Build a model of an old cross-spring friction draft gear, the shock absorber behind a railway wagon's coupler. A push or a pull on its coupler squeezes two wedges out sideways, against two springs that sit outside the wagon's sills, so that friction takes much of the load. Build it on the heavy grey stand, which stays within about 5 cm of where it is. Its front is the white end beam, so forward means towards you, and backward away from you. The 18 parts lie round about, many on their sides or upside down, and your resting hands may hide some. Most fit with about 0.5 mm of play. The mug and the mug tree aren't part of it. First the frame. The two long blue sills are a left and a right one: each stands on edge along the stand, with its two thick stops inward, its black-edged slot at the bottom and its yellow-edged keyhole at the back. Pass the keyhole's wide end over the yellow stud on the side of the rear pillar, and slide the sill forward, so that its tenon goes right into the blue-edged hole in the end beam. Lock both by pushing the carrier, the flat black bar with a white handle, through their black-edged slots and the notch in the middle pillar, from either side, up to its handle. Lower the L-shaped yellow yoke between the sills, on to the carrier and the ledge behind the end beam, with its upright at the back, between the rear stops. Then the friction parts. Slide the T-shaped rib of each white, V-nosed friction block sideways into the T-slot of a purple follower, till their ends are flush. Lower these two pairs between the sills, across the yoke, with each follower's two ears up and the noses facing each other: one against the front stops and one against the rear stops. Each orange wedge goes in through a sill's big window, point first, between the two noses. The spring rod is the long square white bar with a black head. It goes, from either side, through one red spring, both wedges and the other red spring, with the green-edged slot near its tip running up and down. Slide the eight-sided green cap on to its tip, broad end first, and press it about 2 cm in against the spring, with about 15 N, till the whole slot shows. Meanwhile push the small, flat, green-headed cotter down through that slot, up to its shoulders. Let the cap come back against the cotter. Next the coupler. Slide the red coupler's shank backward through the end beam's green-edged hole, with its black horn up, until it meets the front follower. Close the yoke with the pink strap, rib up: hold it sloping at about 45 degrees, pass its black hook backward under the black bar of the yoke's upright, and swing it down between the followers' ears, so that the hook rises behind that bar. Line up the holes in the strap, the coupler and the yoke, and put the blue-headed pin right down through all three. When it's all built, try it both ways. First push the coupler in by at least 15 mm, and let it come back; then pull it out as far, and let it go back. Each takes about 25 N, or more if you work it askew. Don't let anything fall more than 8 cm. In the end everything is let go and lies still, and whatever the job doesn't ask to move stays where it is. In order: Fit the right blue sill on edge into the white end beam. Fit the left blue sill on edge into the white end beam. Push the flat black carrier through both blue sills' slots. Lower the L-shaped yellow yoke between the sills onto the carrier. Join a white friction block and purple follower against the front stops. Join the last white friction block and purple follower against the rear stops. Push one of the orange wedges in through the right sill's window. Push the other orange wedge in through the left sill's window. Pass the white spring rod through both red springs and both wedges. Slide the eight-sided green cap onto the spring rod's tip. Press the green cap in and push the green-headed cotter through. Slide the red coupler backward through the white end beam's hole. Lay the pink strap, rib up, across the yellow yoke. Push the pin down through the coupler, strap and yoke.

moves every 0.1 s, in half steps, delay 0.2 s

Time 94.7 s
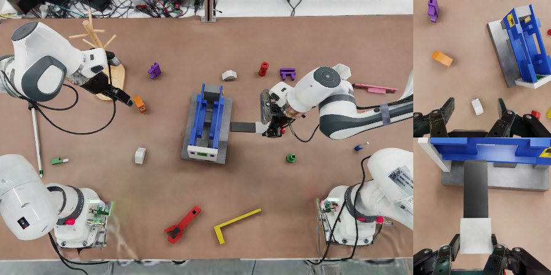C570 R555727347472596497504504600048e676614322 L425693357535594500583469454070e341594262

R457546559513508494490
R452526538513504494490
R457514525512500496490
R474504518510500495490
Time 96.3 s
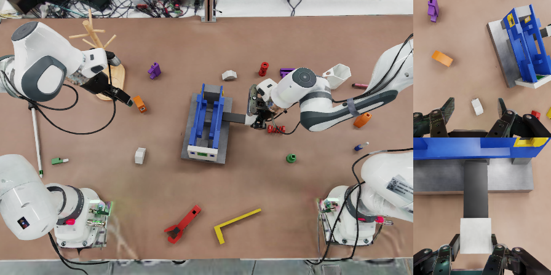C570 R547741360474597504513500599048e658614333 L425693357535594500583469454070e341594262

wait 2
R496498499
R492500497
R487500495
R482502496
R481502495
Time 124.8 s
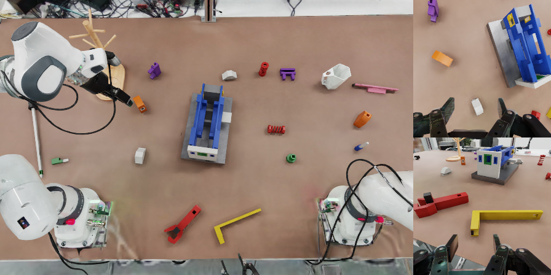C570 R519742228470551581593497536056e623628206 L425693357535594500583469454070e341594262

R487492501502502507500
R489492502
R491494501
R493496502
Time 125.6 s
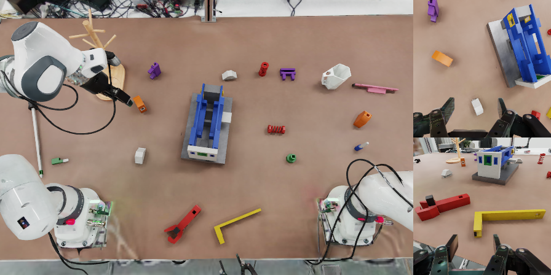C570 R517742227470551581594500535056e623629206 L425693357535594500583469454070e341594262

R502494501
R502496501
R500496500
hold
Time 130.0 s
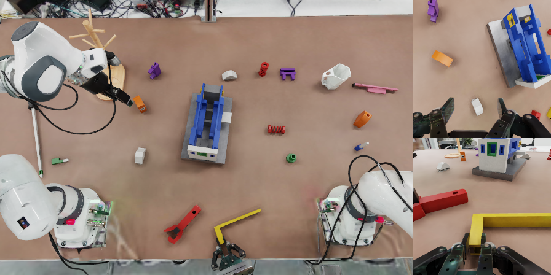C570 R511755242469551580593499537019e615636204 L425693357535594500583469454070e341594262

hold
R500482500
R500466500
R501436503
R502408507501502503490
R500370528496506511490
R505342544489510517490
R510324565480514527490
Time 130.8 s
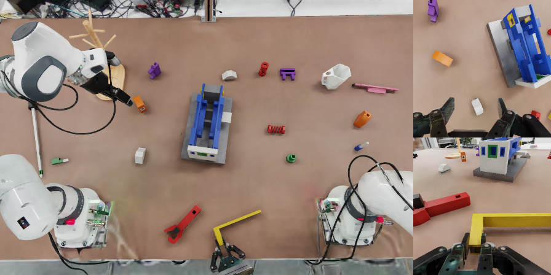C570 R510749242468552579593502537019e616631206 L425693357535594500583469454070e341594262

R517322576471518534490e587372581
R520330584462522539490e593376594
R521338589457524542490
R518352596454526545490
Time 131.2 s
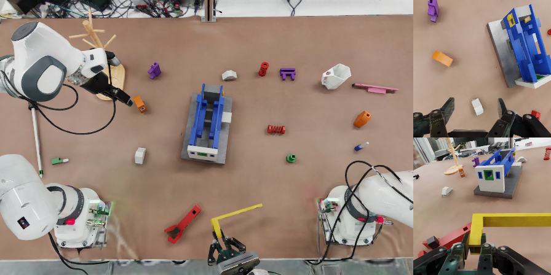C570 R507724250466555576594519528019e624616214 L425693357535594500583469454070e341594262

R512364600451528546490
R507380615449532547490
R501388626446536548490
R493402640443540550490
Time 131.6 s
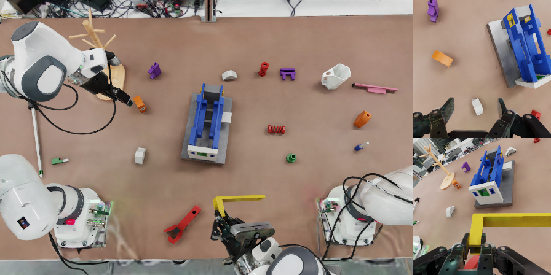C570 R508701269462566565588547504019e636601230 L425693357535594500583469454070e341594262

R490412648439544550490
R486430655437546549490
R485444656435548549490
R480460659433550544490
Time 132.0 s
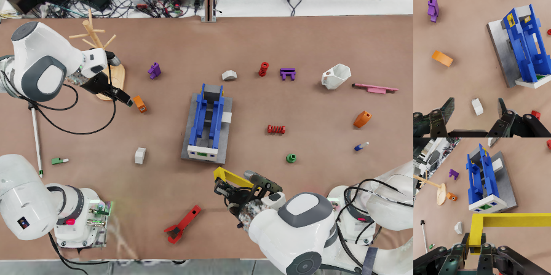C570 R508691290459573555575561474019e640595239 L425693357535594500583469454070e341594262

R475472661432550541490
R470478664431548537490
R463482665433546533490
R456486665435544527490
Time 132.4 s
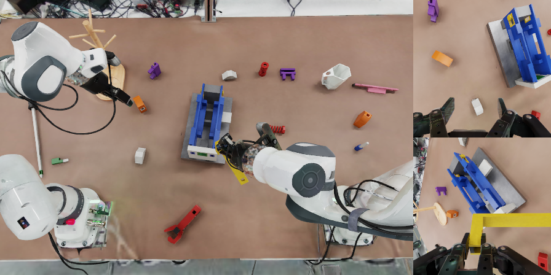C570 R509688316456580541547560435019e636590253 L425693357535594500583469454070e341594262

R449486667437544526490
R447492668443542522490
R447496668444540518490
R446510664450536516490
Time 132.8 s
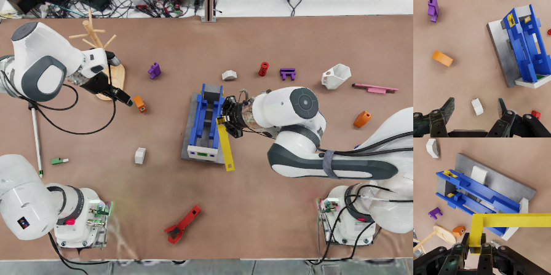C570 R508692346453585524515535407019e626587276 L425693357535594500583469454070e341594262

R443518662451532516490
R444534641461526513490
R446544623467520514490
R451540580479510511490
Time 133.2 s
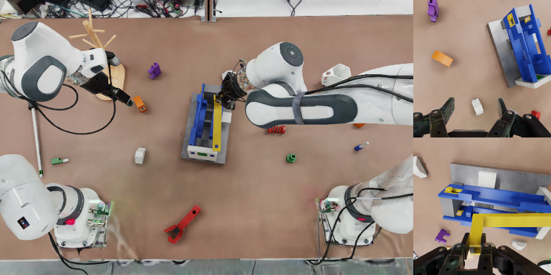C570 R507700366454588514495513401019e616590291 L425693357535594500583469454070e341594262

R454532545488502510490
R457512518494498511490
R460494504498496512490
R464474504502496511490
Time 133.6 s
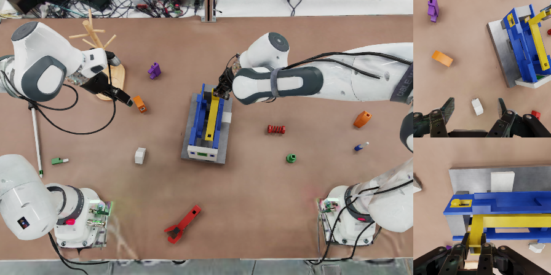C570 R505716379455589507486500401019e607597304 L425693357535594500583469454070e341594262

R470468502503494510490
R470468502501494509490
R471468502501494509490
R471468502501494509490
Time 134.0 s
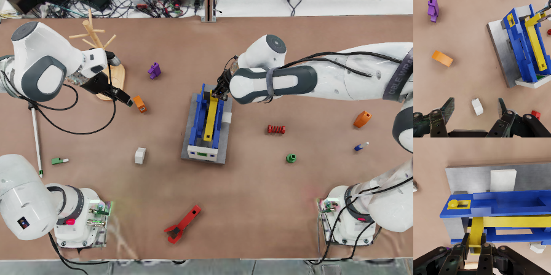C570 R504716379454588507485500401018e605598306 L425693357535594500583469454070e341594262

R471468502501494509490
R473468503502494507490
R479470505502496507490
R488476504
R497486503
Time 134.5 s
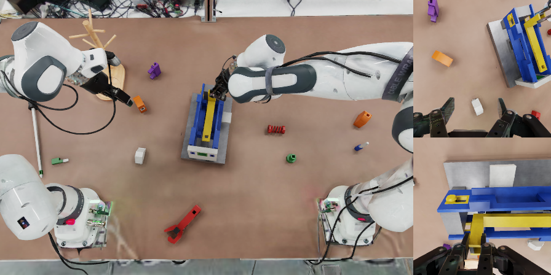C570 R502715379451587506487500401018e605598306 L425693357535594500583469454070e341594262

R504494500
R506498496
R504498495
R502498494
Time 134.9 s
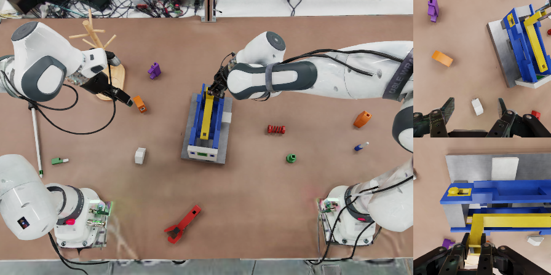C570 R500713380450586506488500401018e605598306 L425693357535594500583469454070e341594262

R504498495
R503496497
R503496497
R503496497
R503496497
R503498497
R503498497
R505500498
R505502498
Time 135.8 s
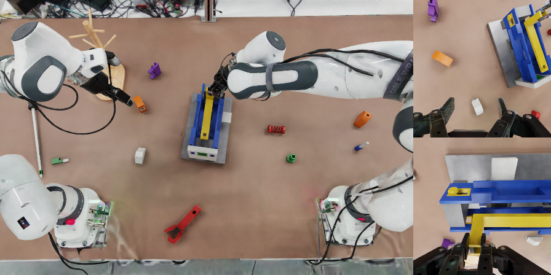C570 R500713380450586506488500401018e605598306 L425693357535594500583469454070e341594262

R505502498
R503502499
hold
hold
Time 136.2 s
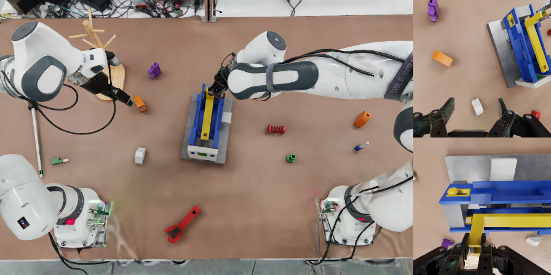C570 R501713379450586506488500401018e606598306 L425693357535594500583469454070e341594262

hold
R501502503
R503504503503502499490
R503508503
R505512504505502498490
R504514506
R502518507
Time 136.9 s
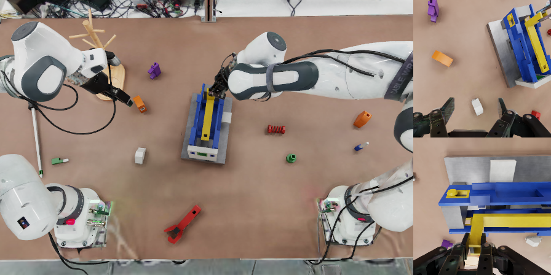C570 R501713379450586506488500401018e606598306 L425693357535594500583469454070e341594262

R498516506
R496516505
R493516506
R493516508
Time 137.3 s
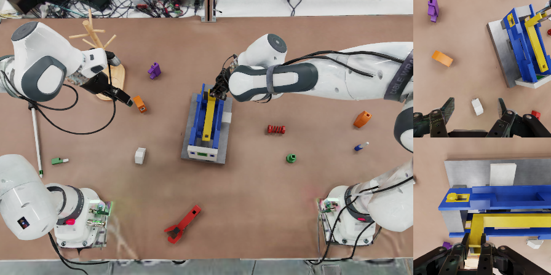C570 R502715379451587506487500401018e606598306 L425693357535594500583469454070e341594262

R491514507
R490514509
R488514509
R486514508
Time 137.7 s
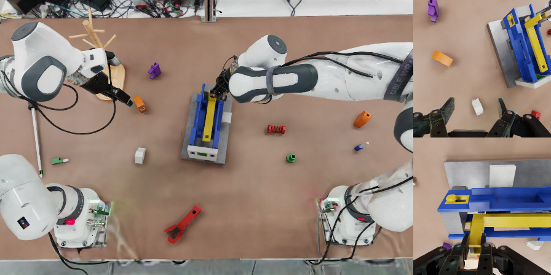C570 R503715378451587507487500401018e606598306 L425693357535594500583469454070e341594262

R486514508
R486514508
R491516512
R495516513
R497516514
R498514512
R496512511
R493510508
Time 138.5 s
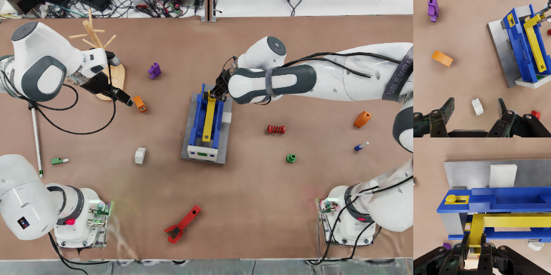C570 R502716378451587507487501401018e605598306 L425693357535594500583469454070e341594262

R493510508
R491512507
R491516507
R493518508
R493522508
R493526508
R495532509
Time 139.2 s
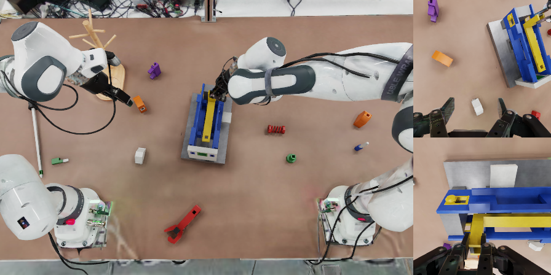C570 R502716379451587508487501401018e605598306 L425693357535594500583469454070e341594262

R495538509
R495538509
R495544507
R497550508
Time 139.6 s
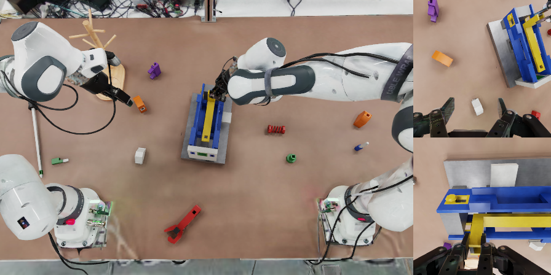C570 R502716379450586508486502401018e605599307 L425693357535594500583469454070e341594262

R499548508
R501546509
R502544511
R502536511
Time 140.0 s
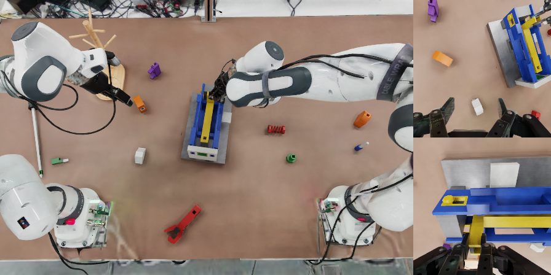C570 R501719378450586509486502401018e604600308 L425693357535594500583469454070e341594262

R502534511
R502536511
R504536512
R504536512
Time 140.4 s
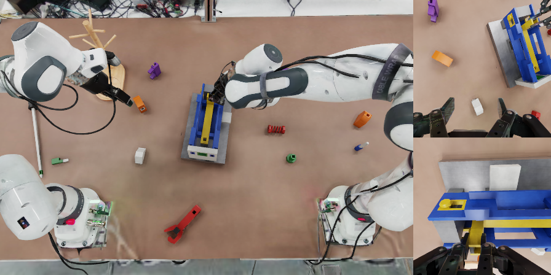C570 R501722378451587508486502401018e603601309 L425693357535594500583469454070e341594262

R504536512
R507538511499496497490
R507536511
R509538512
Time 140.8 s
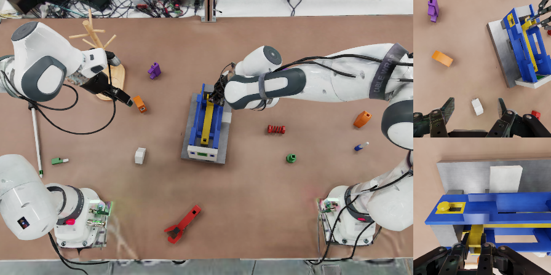C570 R501724378451587508486502401018e602602310 L425693357535594500583469454070e341594262

R509540510500496496490
R509538510501496496490
R512540509502496494490
R514542509502496494490
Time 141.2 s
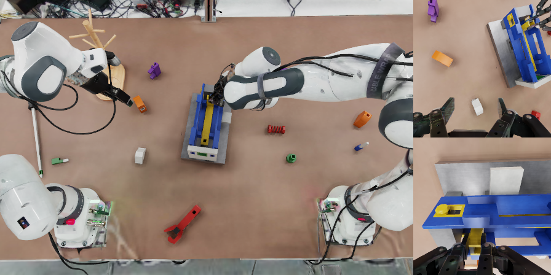C570 R501726378451587508486501401018e602602311 L425693357535594500583469454070e341594262

R514540509502494494490
R514538509502494494490
R514538509502494494490
R514538509502494494490
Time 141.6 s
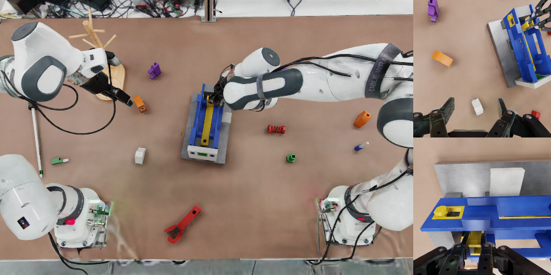C570 R501727378451587508486501401018e601603312 L425693357535594500583469454070e341594262

R514538509502494494490
R514538509502494494490
R500500500500500500490
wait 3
R498498499502500501490
R498496499504500501490
R499494504
R498494506
R499494508
R500494511
R500496513
R501496515
R501498515
R501498515
R501500515
R501502515
R501502515
R501502515
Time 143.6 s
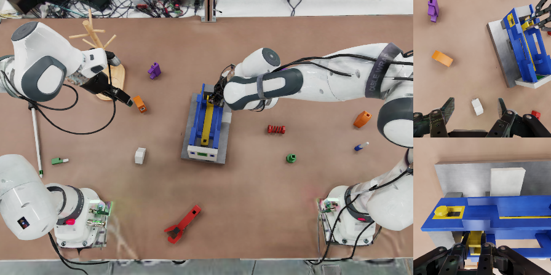C570 R501727378451587508486501401018e602603312 L425693357535594500583469454070e341594262

R501502515
R501502515
R501502515
R500502513
R499502508
R499502504
hold
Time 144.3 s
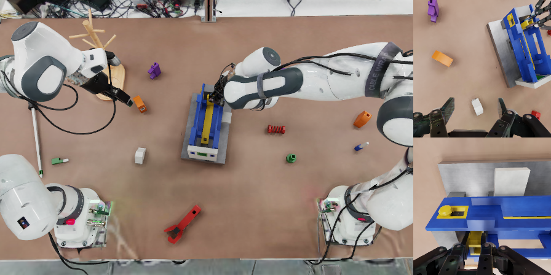C570 R501727380450586509486503401018e602603312 L425693357535594500583469454070e341594262

hold
hold
R497500497500500500514
R496498494500500500514
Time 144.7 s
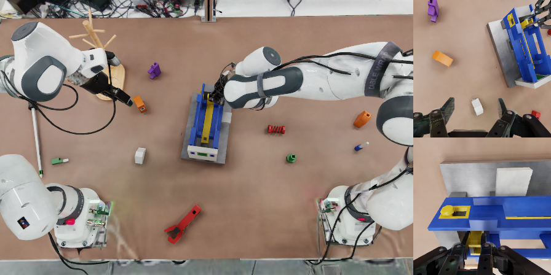C570 R501727380450586509486503401018e602603313 L425693357535594500583469454070e341594262

R498496495500500500514
R500492496500500500507
R500500500
hold
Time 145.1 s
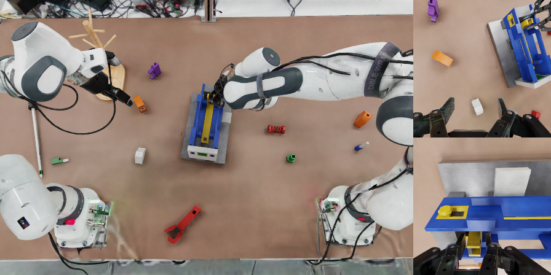C570 R501727380450586509487503401032e602603313 L425693357535594500583469454070e341594262

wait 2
R503498499
R503494499
R505490498
R509486499
R511480498
R516474497
R520466497
R524458494
R532444493
R540432489
R554420486499496497500
R565410479500490496500
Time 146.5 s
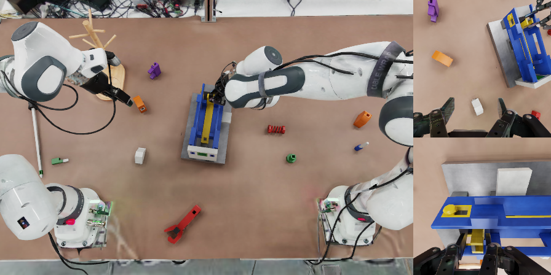C570 R502725381450586510486504401032e603602312 L425693357535594500583469454070e341594262

R598426500502474488500
R630446524506460483500
R654476550509444476540
R666500571512434473540
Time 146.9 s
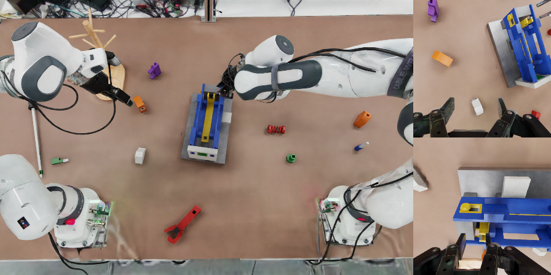C570 R510716384451587510492506401032e609598308 L425693357535594500583469454070e341594262

R659514578510424472540
R646516579510416474539
R630518582507412475527
R620520585505410476515
